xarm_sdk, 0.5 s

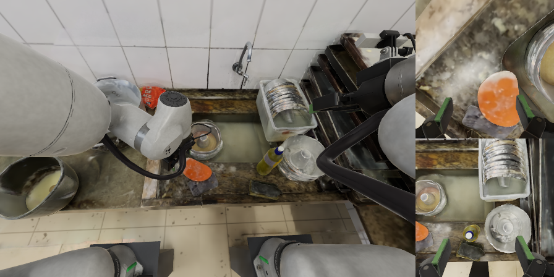R 351 -337 541, 49 1 -87, 2 -100 0, 91. L 358 71 212, -6 4 -100, 78 -62 -7, 90. Camera 73 1 864, 51 -6 -86, -4 -100 5
right.set_servo_cartesian([350.8, -337.0, 541.4, -180.0, -29.5, 0.9])
right.set_gripper_position(850)
left.set_servo_cartesian([357.8, 71.2, 211.5, -175.9, 0.1, 51.3])
left.set_gripper_position(844)

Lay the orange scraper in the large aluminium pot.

left.set_servo_cartesian([363.9, 44.2, 183.5, -175.5, 0.1, 52.7])
left.set_gripper_position(847)
